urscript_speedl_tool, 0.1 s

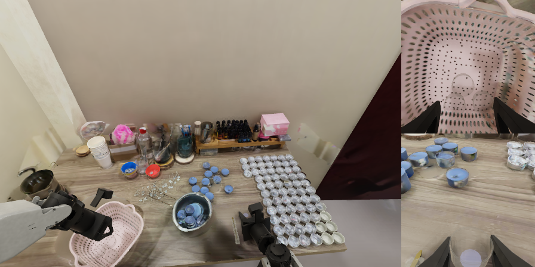R 159 734 388, -26 38 89, 96 -1 28, 40. L -328 643 289, 16 97 19, 93 -8 -36, 55. Base. Camera 748, -1 64 76, 100 2 0

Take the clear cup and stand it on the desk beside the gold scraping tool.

speedl(in_tool([0.001, 0.001, 0.004, 0.00, 0.00, 0.00]), a=5) # right
rq_move(149) # right
speedl(in_tool([-0.001, -0.002, 0.011, 0.00, -0.04, 0.01]), a=5) # left
rq_move(96) # left
set_base([0.000, 0.000, 0.00])
